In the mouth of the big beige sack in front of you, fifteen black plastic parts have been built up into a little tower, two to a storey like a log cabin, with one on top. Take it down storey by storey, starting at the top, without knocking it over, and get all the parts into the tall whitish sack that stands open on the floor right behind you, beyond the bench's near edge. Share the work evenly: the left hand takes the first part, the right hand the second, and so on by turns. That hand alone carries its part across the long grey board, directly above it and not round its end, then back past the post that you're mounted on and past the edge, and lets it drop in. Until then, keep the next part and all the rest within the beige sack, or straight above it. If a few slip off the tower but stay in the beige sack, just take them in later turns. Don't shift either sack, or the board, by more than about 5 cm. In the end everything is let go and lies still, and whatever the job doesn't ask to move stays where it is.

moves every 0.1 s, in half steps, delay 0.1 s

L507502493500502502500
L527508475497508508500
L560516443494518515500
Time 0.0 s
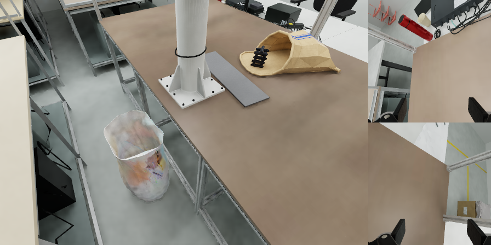C549 R773594359566571474548434442088 L549599730511564576538568437088

L599526402491530525500
L637536356488544535500
L667546307485558542500
L637538338488548535500
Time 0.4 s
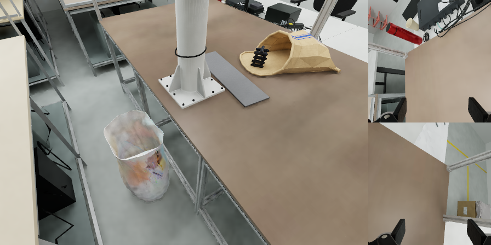C549 R773594359566571474548434442088 L559602720512568572525568431088

L650544299487558541500
L661550258484568546500
L628540298487556539500
L640546247484568546500
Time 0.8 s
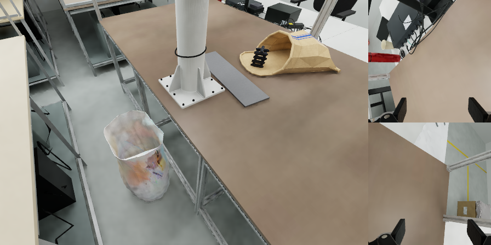C549 R773594359566571474548434442088 L578608696516575565496566425088

L601532307488552535500
L612538250485566542500
L583528307488550531500
L593532242485568540500
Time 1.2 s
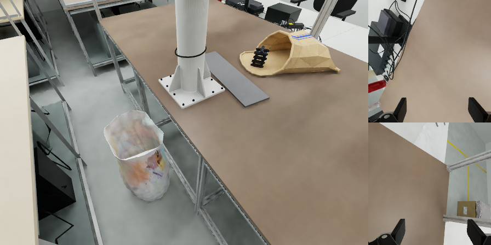C549 R773594359566571474548434442088 L592613670518581556467558426088

L570524297488552531500
L574526229485570538500
L555518287488554529500
L555518221483572536500
